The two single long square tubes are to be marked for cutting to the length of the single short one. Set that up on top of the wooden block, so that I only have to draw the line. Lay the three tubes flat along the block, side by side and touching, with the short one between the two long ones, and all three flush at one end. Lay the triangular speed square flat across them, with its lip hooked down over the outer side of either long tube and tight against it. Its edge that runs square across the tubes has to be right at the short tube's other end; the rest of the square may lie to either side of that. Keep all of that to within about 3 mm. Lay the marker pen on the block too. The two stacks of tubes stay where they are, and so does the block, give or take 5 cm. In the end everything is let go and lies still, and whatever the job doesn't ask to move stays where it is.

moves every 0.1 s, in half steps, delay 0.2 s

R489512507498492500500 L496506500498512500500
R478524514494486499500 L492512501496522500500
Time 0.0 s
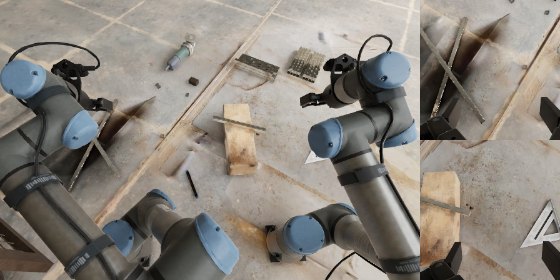C558 R590647379499589545600500502088 L406646370496588547600501507088

R455554529488470499500 L482526502490550501500
R440572538484462498500 L474534503486568503500
R425590548482450496500 L465544504483586504500
R420592550481448494500 L465546504485590507500
R416598554481444492500 L463548504485594509500
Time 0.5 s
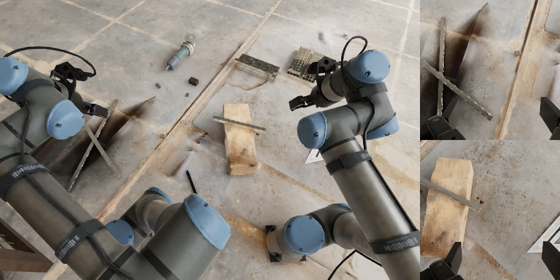C558 R583655383492592539598500518088 L403651370508591542598501480088

R416600554481444490500 L464548502487592511500
R416598556483442490500 L461548504487592513500
R416598554483442488500 L464548502490592515500
R416596554485444486494 L461548504492594517495
R416596554486444484494 L461548504494592517495
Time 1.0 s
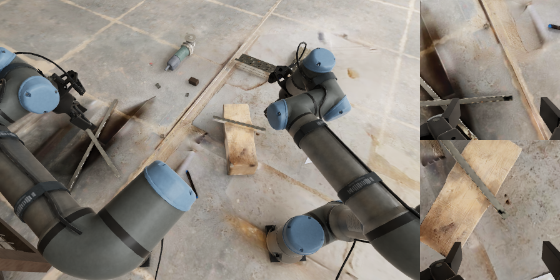C558 R563680396485597518579500562088 L394663371524596516554500416088

R418596556488446483494 L459548506498592518495
R420598554490446483500 L461548506500592518500
R429596549491452485500 L461548504504594519500
R435594544493456485500 L461550504504592519500
R455582529495470489500 L463548504506588517500
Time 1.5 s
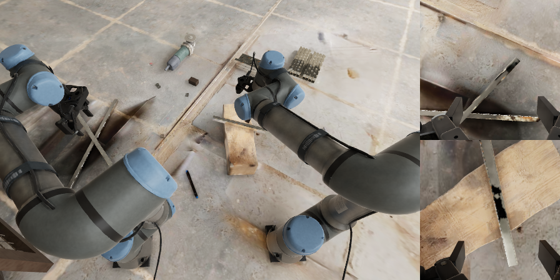C558 R544702408494600503545500589082 L385674372514599498482501402083

R470576519499478492500 L465546506509584515500
R489550509498492498500 L475534505507564509500
R496536504 L482522502505544507500
R500514500 L492510501502520502500
R500508500 L496506500502508500500
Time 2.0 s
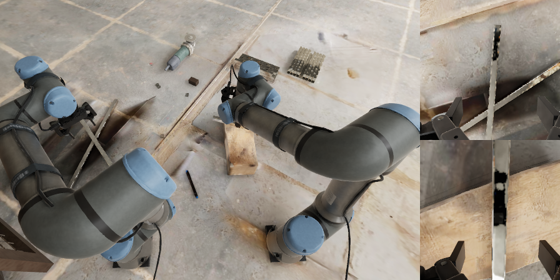C558 R536718413500600499527501596082 L377683373501600499427500431083

hold
hold
hold
hold
hold
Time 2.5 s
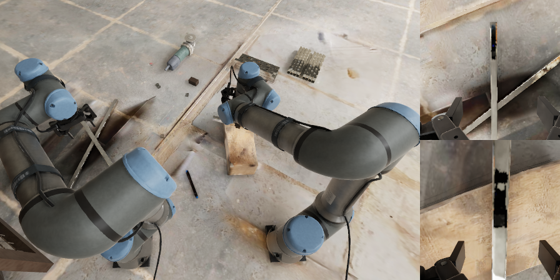C558 R536720413500600499527501596082 L376684373501600500423501436083

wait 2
R500508500
R500518500
R498524500
R498524500
R498516500500500500460
R500506500500500500460
R500500500500500500460
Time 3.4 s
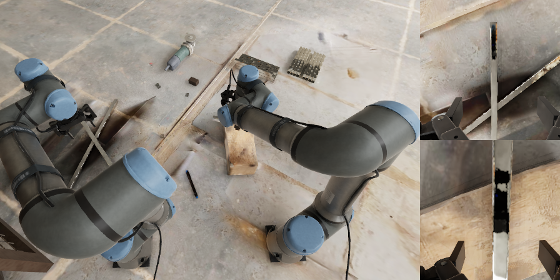C558 R536723413500600499527501596082 L376684373501600500423501436083

R500498500500500500460
R498498500500500500460
R498498500500500500460
R500498500502500500473
R500498500502500500481
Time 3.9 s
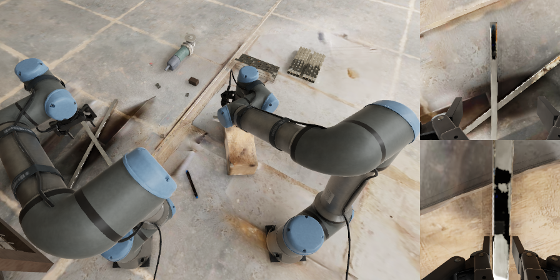C558 R536724413500600499527501596023 L376684373501600500423501436083

R500498500500500500481
R498498500500500500481
hold
hold
R500486500
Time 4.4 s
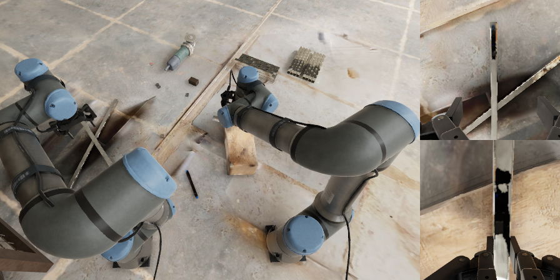C558 R536724413500600499528501596020 L376684373501600500423501436083

R500474500
R498460502500514500490
R495456506500526500490
R493466509500550500490
R491480511500564500490
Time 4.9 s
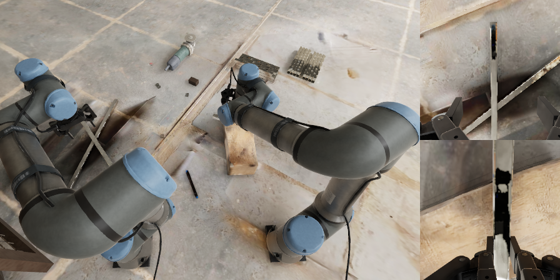C558 R536720413500600499532501595020 L376684373501600500423501436083

R491492511500578500490
R491498511500580500490
R489500511500580500490
R489500513500580500490
R489504513502578500490
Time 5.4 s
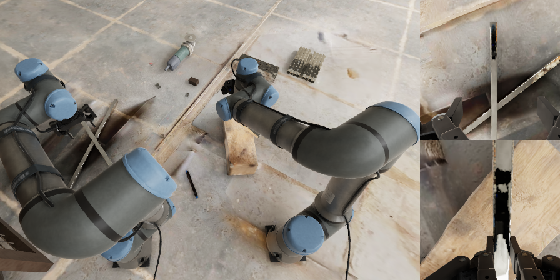C558 R534717416500600499577501564020 L376684373501600500423501436083

R491506511500576500490
R493518509500558500490
R493528505500544500490
R498532504500520500490
R500530502500510500490
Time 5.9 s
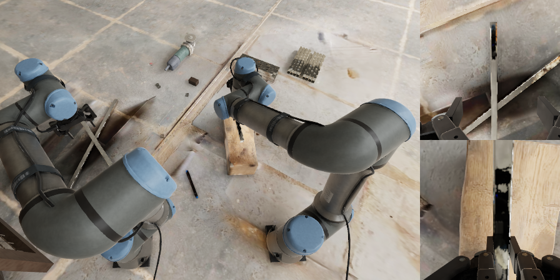C558 R532718418499600499599501516020 L376684373501600500423501436083

R500520502
R500514500
R500506500
hold
R500500500500500500514
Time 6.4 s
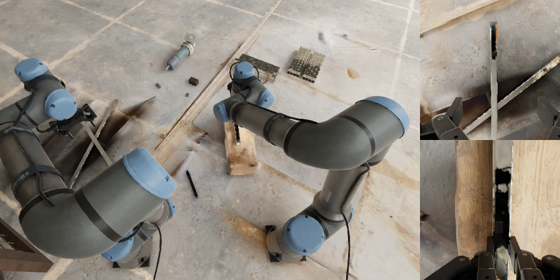C558 R532724418499600500600501507020 L376684373501600500423501436083

R500498500500500500511
R500498500500500500511
hold
hold
hold
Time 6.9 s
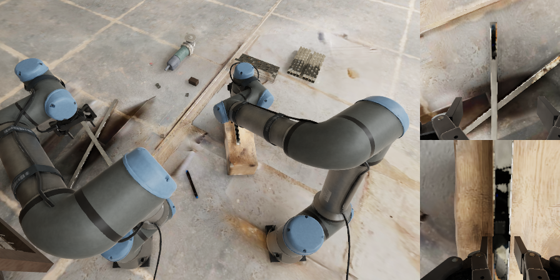C558 R532724418499600499600501507031 L376684373501600500423501436083

hold
R500484502
R500470502
R489450487500498500500
R479442470500496500500
R449454430500490500508
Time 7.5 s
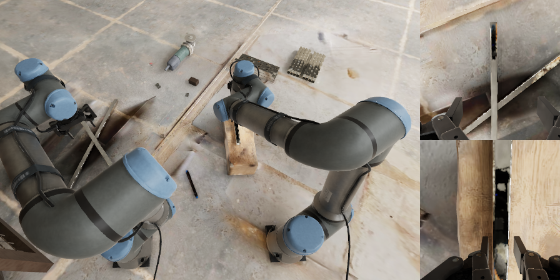C558 R532722418499600499600501507030 L376684373501600500423501436083

R430472402500486500508
R414500377500484500515
R412512374500484500507
R411530372500484500513
R411538374500484500507
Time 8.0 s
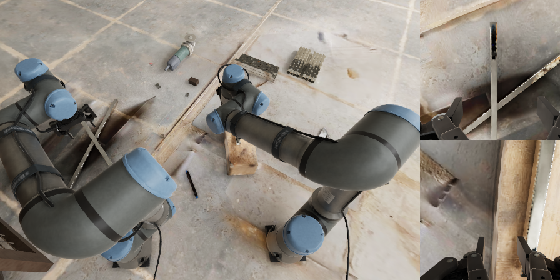C558 R518714399499600499599501515042 L376684373501600500423501436083

R411544374500484500513
R410546376500484500507
R412548376500484500513
R414552377500484500507
R420562383500484500512
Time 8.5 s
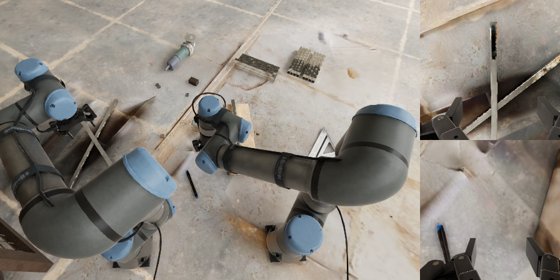C558 R500722373499600499596501527058 L376684373501600500423501436083

R425572392500486500506
R448580424500490500507
R465580448500494500500
R488562479
R495542489
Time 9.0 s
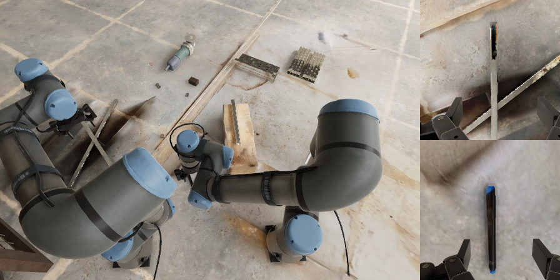C558 R481738347499600499593501538071 L376684373501600500423501436083

R502518500
R502510500
hold
hold
hold
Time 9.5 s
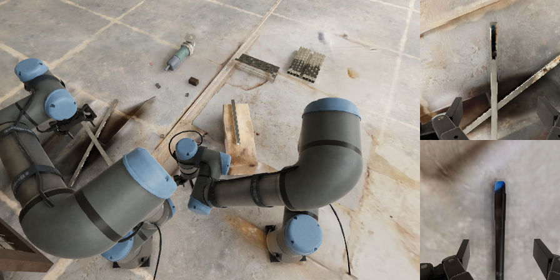C558 R480745345499600499592501539072 L376684373501600500423501436083

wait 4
R500506500
R500510500
R500518502
R498522502
R498522502
R498518500
R500508500500500500460
R500502500500500500460
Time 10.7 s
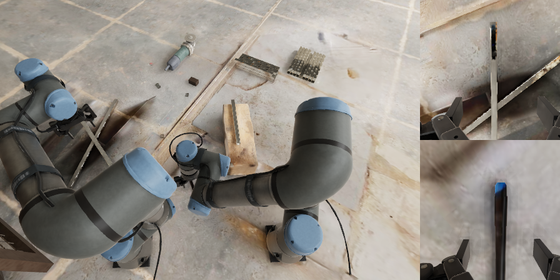C558 R480749346499600499592501539072 L376684373501600500423501436083

R500498500500500500460
R500498500500500500460
R500498500500500500460
R500498500500500500469
R500498500500500500483
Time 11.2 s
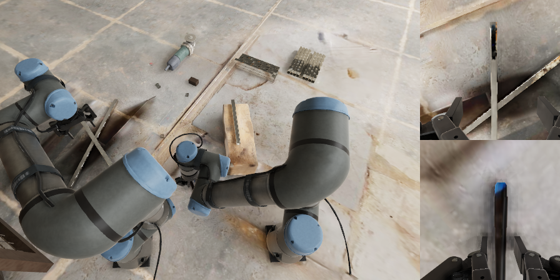C558 R480750346499600499592501539024 L376684373501600500423501436083

R498498500500500500488
R498498500500500500488
R498498500500500500488
hold
hold
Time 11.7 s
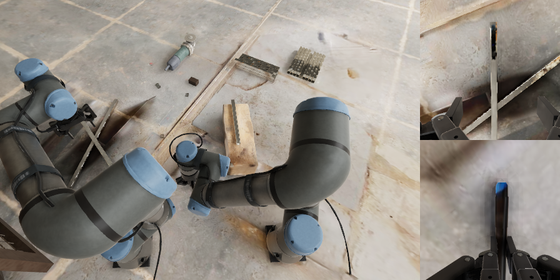C558 R480749346500600499592501539012 L376684373501600500423501436083

R500486500
R500472502
R516440516502502500490
R531418529500504500490
R559402554500508500490
R573404570500510500490
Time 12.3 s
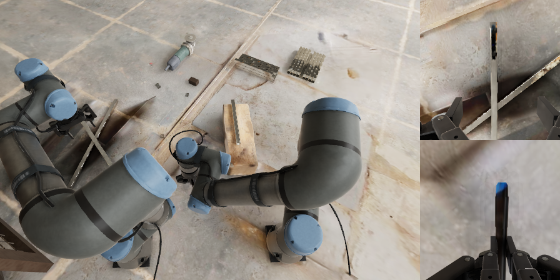C558 R482743347500600499593500538012 L376684373501600500423501436083

R594420586500514500490
R599432591500514500490
R607448596500516500490
R607450597500514502490
R608456600500516500490
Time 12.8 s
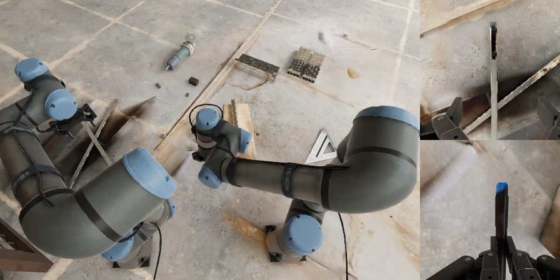C558 R501724364500600499596500529012 L376684373501600500423501436083

R608456600500514500490
R610466600500516500490
R612478602500516500490
R610498600500516500490
R608512600500514500490
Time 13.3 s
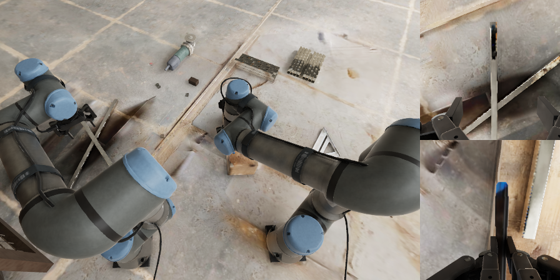C558 R526714387499600500598501517012 L376684373501600500423501436083

R586538579500512500490
R566554561500510500490
R533558530
R519550514
R502532500
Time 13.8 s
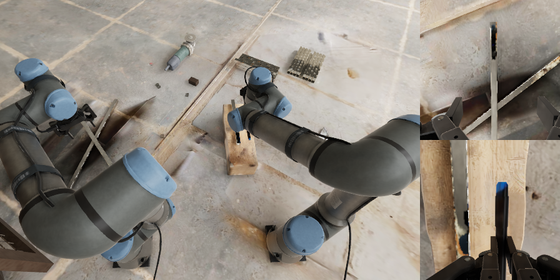C558 R545718405499600500600501508012 L376684373501600500423501436083

R502520500
R500510500
R500506500
R500504498500500500514
R500502498500500500507
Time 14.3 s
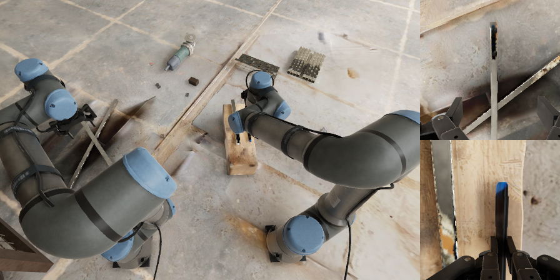C558 R547725407499600500600501507012 L376684373501600500423501436083

R500502498500500500507
hold
hold
hold
hold
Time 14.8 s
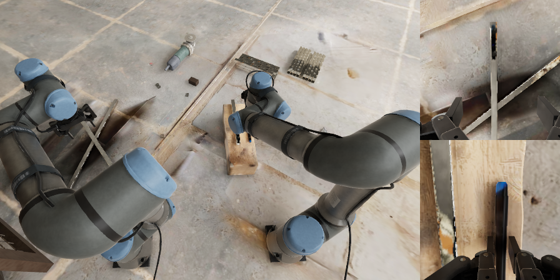C558 R547725407499600500600501507019 L376684373501600500423501436083

R500486500
R500472500
R512446501500510500500
R526430501500520500500
R565432497500550500500 L493510507
R593444496500570500500 L488520515
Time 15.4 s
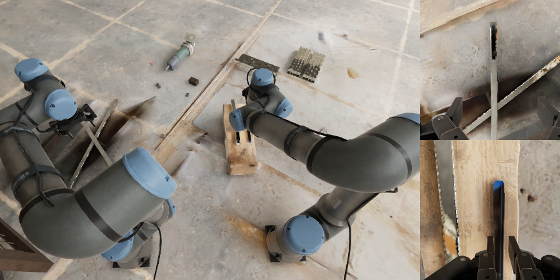C558 R548719407499600500600501504019 L376684373501600500423501436083

R619460492500592500507 L477538528
R625464493500596500507 L474548534
R630466491500600500510 L465562545
R632466492500598500500 L461570548
R632464492500598500507 L456578556
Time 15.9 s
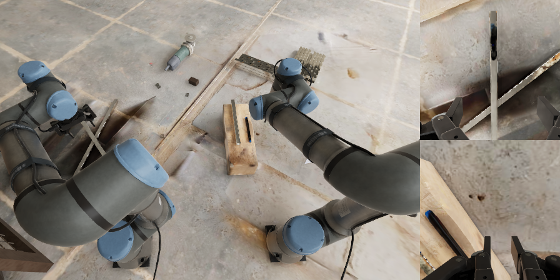C558 R571708405499600500584500445025 L372691378501600500423501436083

R632466492500600500500 L454580558
R630466491500600500507 L454580560
R629466493502600500500 L452580559
R629464493502598500507 L454580560
R632466492500600500500 L454580560
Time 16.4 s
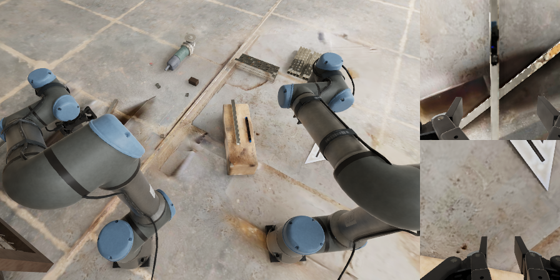C558 R598701403500600500527500404033 L363707389501600500423501436083

R632468492498600500507 L456580556
R632468492500600500500 L456580556
R632468492500598500506 L465574545
R632468492500598500500 L474568534
R625470493500596500506 L484556520
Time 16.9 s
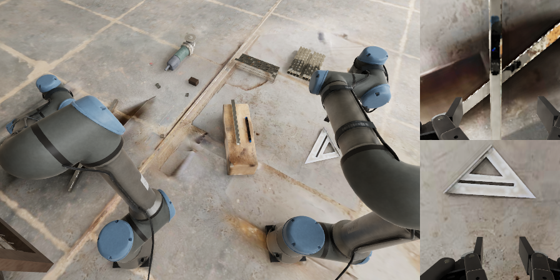C558 R628693401500600501450501413043 L352725402501600500423501436083

R621472492500594500500 L488548517
R593480494500570500500 L495534510
R567486495500550502500 L497524506
R528494499500522500500 L500512502
R512498499500510500500 L502508500
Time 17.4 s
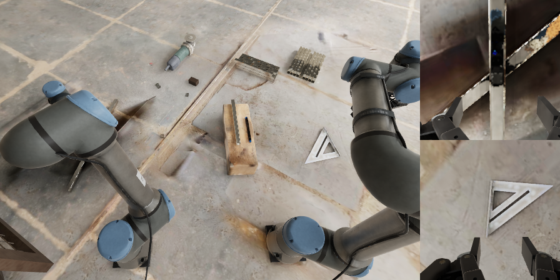C558 R657685399501600501404501472049 L348738408501600500423501436083

L502504498
hold
hold
hold
hold
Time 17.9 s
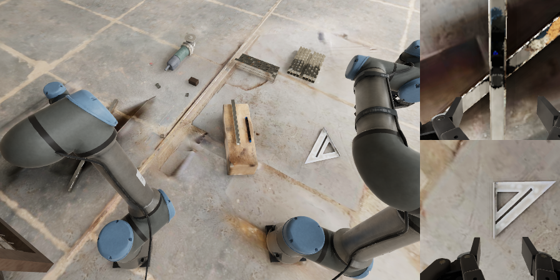C558 R660685399501600500402501479049 L348739408501600500423501436083

L500510500
L500518502
L500524502
L500524502
L502514500498500500460
L502506500500500500460
L500498500500500500460
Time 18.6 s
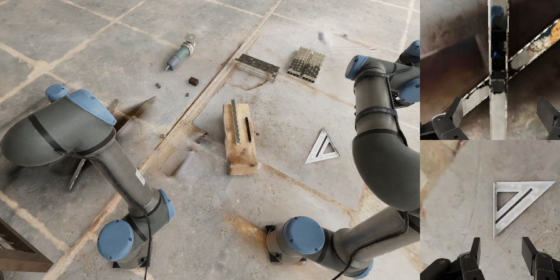C558 R660685399501600501402501479049 L348743408501600500423501436081

L498498502500500502460
L498496500500500502460
L498496502500500502462
L498498502500500500478
L500498500500500500480
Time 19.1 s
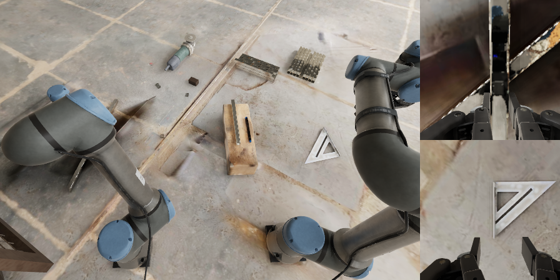C558 R660685399501600501402501479049 L348743408500600499423500436022

L498498502500500500480
L498498502500500500480
hold
hold
hold
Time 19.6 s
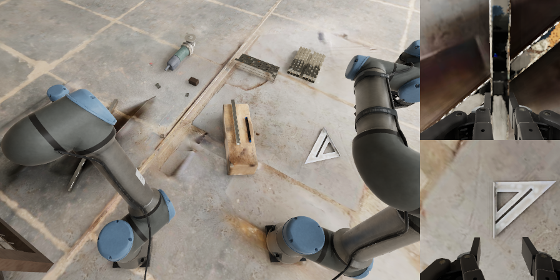C558 R660685399501600501402501479049 L348743408501600499423500436020

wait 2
L502486500
L502472500
L526446497502490500490
L549428495502480500490
L592424485502466500490
L616434482500458500490
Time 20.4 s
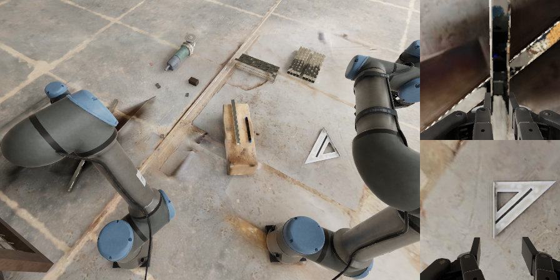C558 R660685399501600501402501479049 L349739408501600499424500435020

L639448478500450500490
L643458479500446500490
L647470477500446500490
L647474477500446500490
L649478477500446500490
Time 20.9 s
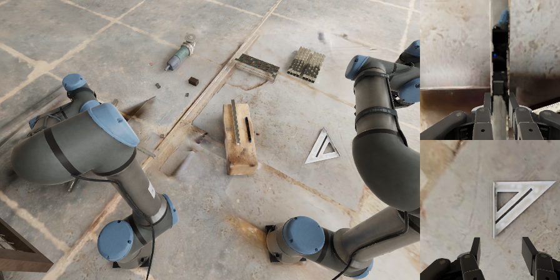C558 R660685399501600501402501479049 L379725403501600500454500411020

L649478477500444500490
L649478477500444500490
L647476477500444500490
L649476475500444500490
L649478475500446500490
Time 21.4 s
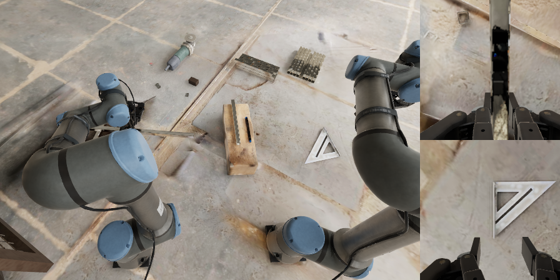C558 R660685399501600501402501479049 L413719398501600500497500400020

L649478475500446500490
L647478477500446500490
L647478477500444500490
L647478479500444500490
L649484477500444500490
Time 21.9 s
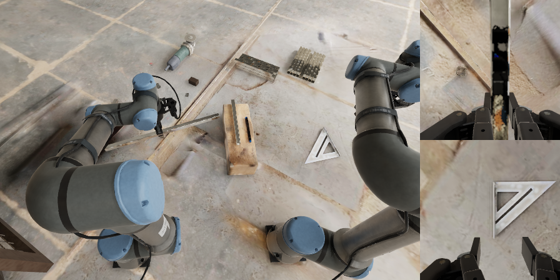C558 R660685399501600501402501479049 L447715393501600500539500408020

L649490477500444502490
L649496477500444502490
L649498477500444500490
L649500477500444500490
L649500477500444500490
